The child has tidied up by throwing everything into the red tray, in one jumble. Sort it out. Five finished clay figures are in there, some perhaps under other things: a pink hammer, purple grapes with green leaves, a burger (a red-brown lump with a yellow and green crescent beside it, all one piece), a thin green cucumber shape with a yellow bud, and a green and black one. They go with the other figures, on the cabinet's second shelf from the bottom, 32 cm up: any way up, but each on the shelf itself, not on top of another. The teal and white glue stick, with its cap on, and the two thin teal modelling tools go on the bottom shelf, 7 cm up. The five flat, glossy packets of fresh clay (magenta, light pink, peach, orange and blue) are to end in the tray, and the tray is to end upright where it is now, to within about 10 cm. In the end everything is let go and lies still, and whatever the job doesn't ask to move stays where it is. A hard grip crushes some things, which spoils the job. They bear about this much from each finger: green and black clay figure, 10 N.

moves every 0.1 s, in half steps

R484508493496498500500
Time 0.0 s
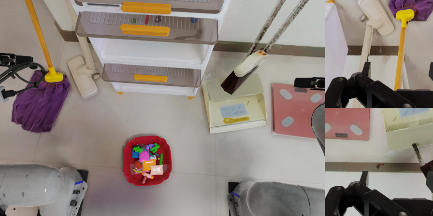C570 R614650321504589545400501508089e585603174 L392645339502587550400499506089e396605187

R469518488494498500500
R444530477488496501500
R424540471486494501500
R422536469486494501500
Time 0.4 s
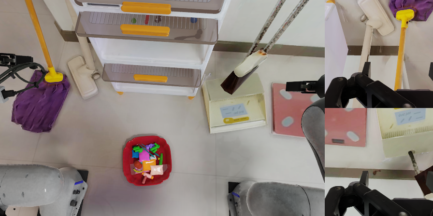C570 R608655319504592539400502505089e586604174 L392645339502587550400499506089e396605187

R418536465486494501500
R415538461486496503500
R411542459486496503500
R432530468490496503500
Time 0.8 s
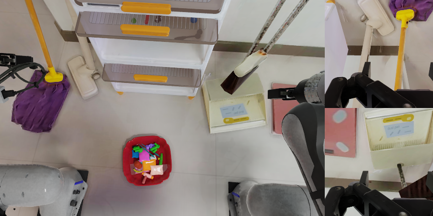C570 R597661315503595532400503502089e587605173 L392645339502587550400499506089e396605187

R432530466490496503500
R428532464488496503500
R415540461486496503500
R432530468490498503500
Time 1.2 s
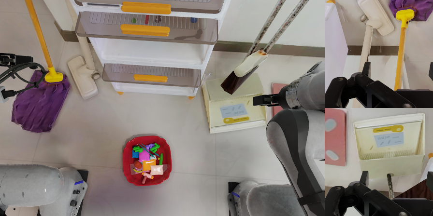C570 R588666311502596527400502498089e590605173 L392645339502587550400499506089e396605187

R432532468490496503500
R428534466490496503500
R416540463488496503500
R434530470490498503500
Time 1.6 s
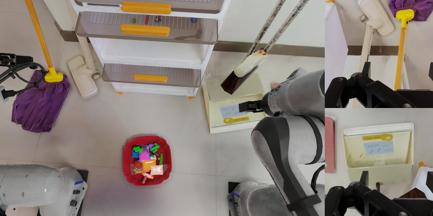C570 R578671307501597522400502495089e592605173 L392645339502587550400499506089e396605187

R432532470490496501500
R428534470488496501500
R416542467486496501500
R432532472488498501500
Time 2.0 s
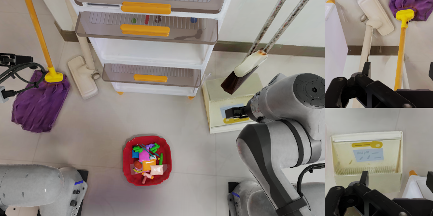C570 R569676303501598518400502492089e595603174 L392645339502587550400499506089e396605187

R430534474490496501500
R424536475490496503500
R412540473490496503500
R431530480494498502500
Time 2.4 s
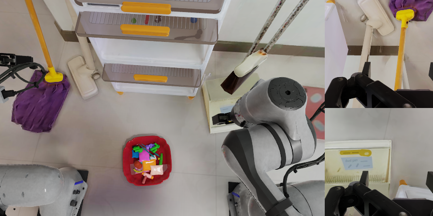C570 R559681299500599513401502489089e597600178 L392645339502587550400499506089e396605187

R427532482494496500500
R423532481494496500500
R408538478494494502500e491462545
R425528483494496502500
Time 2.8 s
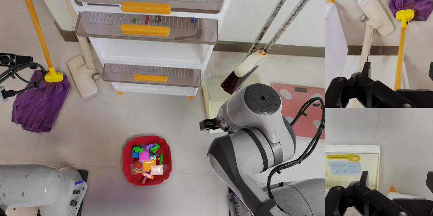C570 R550687296500599510401502486089e598596182 L392645339502587550400499506089e396605187

R423528485494496500500
R419528485494496500500
R405534480494496502500
R423526483494498502500
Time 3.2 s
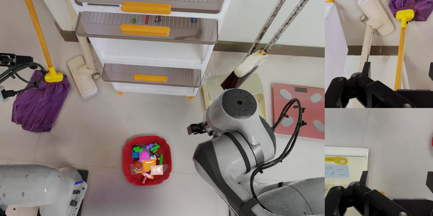C570 R540691294501600508402502483089e595592187 L392645339502587550400499506089e396605187

R419528481494496502500
R415530481494496502500
R402536478494496502500
R423528481494498502500
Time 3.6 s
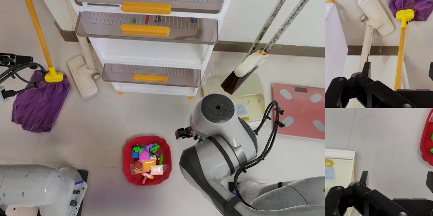C570 R530696291501600506402502479089e593587194 L392645339502587550400499506089e396605187

R419530479494496502500
R414532477492496502500
R406534476492496502500
R421528479494498502500
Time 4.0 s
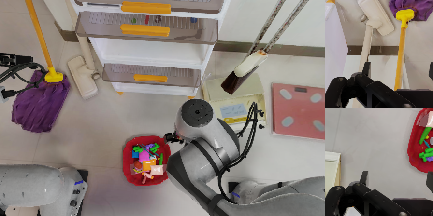C570 R520701288501600504403502476089e589584202 L392645339502587550400499506089e396605187

R427526480494498502500
R435522486494500502500
R441520488496500502500
R449518493496500500500
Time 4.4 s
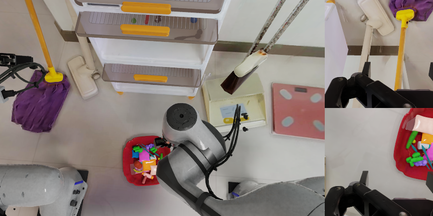C570 R512704285500600502403500474089e585581209 L392645339502587550400499506089e396605187

R458514497
R468508502
R474506504
R476506505500500500500
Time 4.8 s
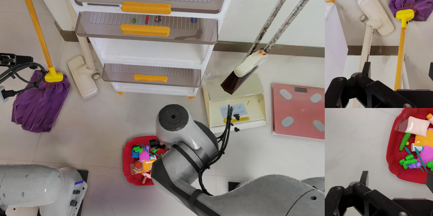C570 R508706284500600500404500473089e583580214 L392645339502587550400499506089e396605187

R476506503
R476506503
R476506503
R480502505
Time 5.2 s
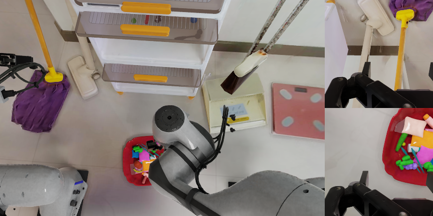C570 R506707283500600499404500472089e582580216 L392645339502587550400499506089e396605187

R486500507
R491498509
R493498508
R495498508
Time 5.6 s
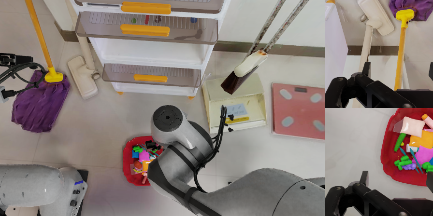C570 R505708283500600499404499472089e581579218 L392645339502587550400499506089e396605187

R495496508
R494496506
R496498504
hold
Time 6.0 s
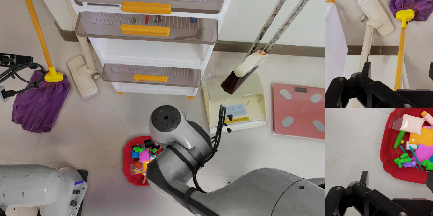C570 R504707284500600500404500473089e581579218 L392645339502587550400499506089e396605187

hold
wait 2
R494498496498498500500e502498506
R479492487496496500500e503496520
R454486473492494502500e504492540
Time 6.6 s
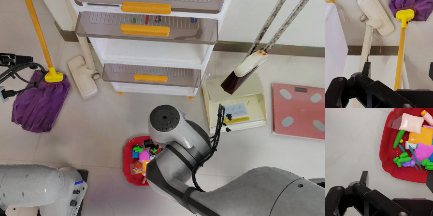C570 R503707284500600500404500473089e581579219 L392645339502587550400499506089e396605187

R431482454488492501500e504490564
R414482439484492499500e497490586
R406488434482492495500e482494605
R404502434481492489500e459502615
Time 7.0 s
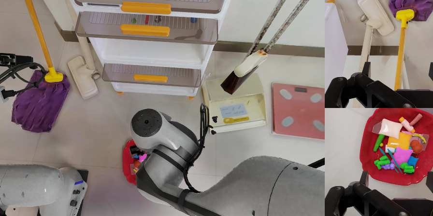C570 R491704277499600497405498468089e580578228 L392645339502587550400499506089e396605187

R408522440483492481500e433512616
R417544449488494475500e406524608
R423562461496496470500e385536589
R434576474506498468500e374546566
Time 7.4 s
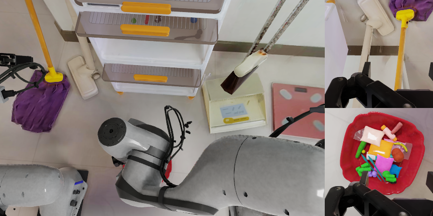C570 R478708270508600495406506465089e570580242 L392645339502587550400499506089e396605187

R443580485514498467500e370552538
R453578493520496467500e377554514
R462566500522496471500e392552497
R470550506523498477500e413544485
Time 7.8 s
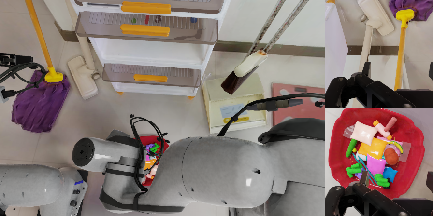C570 R471720269521598504409521465089e555587246 L392645339502587550400499506089e396605187

R481532509517498483500e439532484
R493514508511500487500e465520486
R500500506505500490500
R506492506503500492500
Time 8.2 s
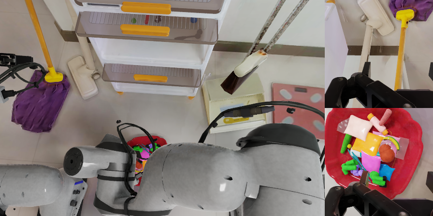C570 R468723270525596509410527466089e548591245 L392645339502587550400499506089e396605187

R510492501502500494500
R512492499502500494500
R512494497502500494500
R510494495
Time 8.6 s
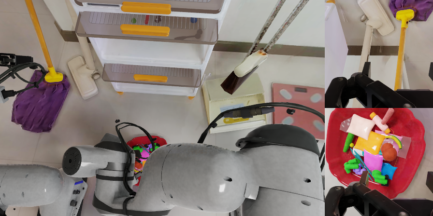C570 R469723270527596510410529466089e548591244 L392645339502587550400499506089e396605187

R506496496
R504498498
hold
hold
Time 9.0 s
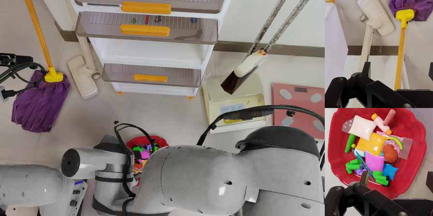C570 R469722270528595511411530466089e547591244 L392645339502587550400499506089e396605187

hold
hold
hold
hold
R509512485500500500465
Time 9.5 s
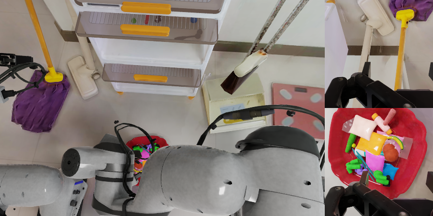C570 R469723270528595511411530467088e547591244 L392645339502587550400499506089e396605187

R516526475500500500465
R526546464500500500467
R531560458498498502477
R528568468498498504486
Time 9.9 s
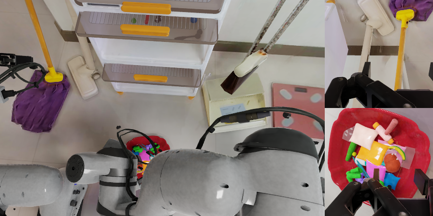C570 R473727266529595510411531466056e547591243 L392645339502587550400499506089e396605187

R523568483498500504495
R516560493
R510552499
R506546504
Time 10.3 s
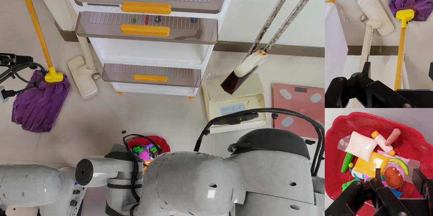C570 R476734264529595509411531466053e545592243 L392645339502587550400499506089e396605187

R506544506
R504534508
R502524506
R498516506
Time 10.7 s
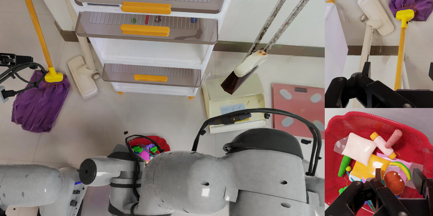C570 R477738264529595509411531467053e543594243 L392645339502587550400499506089e396605187

R498512506
R498510504
R500510504
R500508504502498502460
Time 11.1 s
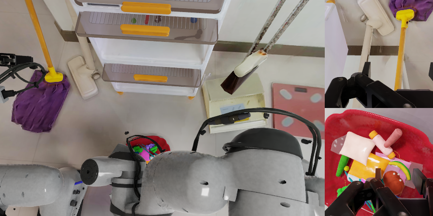C570 R476739265528596510411530466053e543594244 L392645339502587550400499506089e396605187

R500504502500498500460
R500504500500500500460
R500502500500500500460
R500500498500500500464
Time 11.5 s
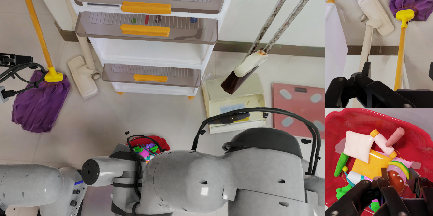C570 R476739265528596510411529466036e543594244 L392645339502587550400499506089e396605187

R500500498500500500464
R500500498500500500464
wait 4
R500484500
R500470500
R500452500
